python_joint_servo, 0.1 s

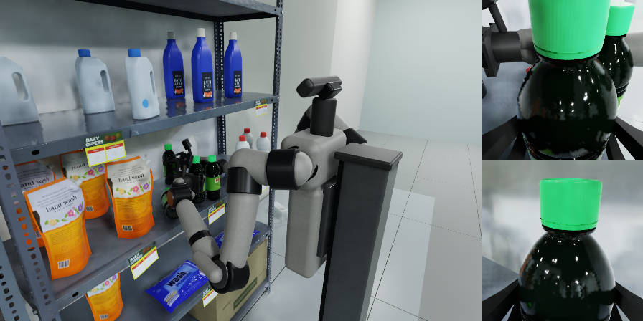R joints -29 -4 -9 -56 11 -10 -27, 765 -17 112, 80 59 5, 59 -81 0, 61. L joints 9 28 -1 -135 17 31 -53, 511 29 114, 39 -90 -18, -92 -40 0, 61. Torso joints 625. Base. Camera -267 679 552, 61 -72 -34, -76 -65 0
right.servo_j([-0.507, -0.063, -0.150, -0.970, 0.200, -0.171, -0.464])
right.gripper.move(0.061)
left.servo_j([0.152, 0.492, -0.026, -2.363, 0.291, 0.539, -0.930])
left.gripper.move(0.061)
torso.move(0.625)
base.move(0.000, 0.000, 0.000)

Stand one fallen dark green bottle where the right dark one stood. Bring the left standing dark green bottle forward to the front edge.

right.servo_j([-0.513, -0.084, -0.140, -0.943, 0.186, -0.200, -0.472])
right.gripper.move(0.021)
left.servo_j([0.158, 0.496, -0.033, -2.345, 0.283, 0.518, -0.933])
left.gripper.move(0.021)
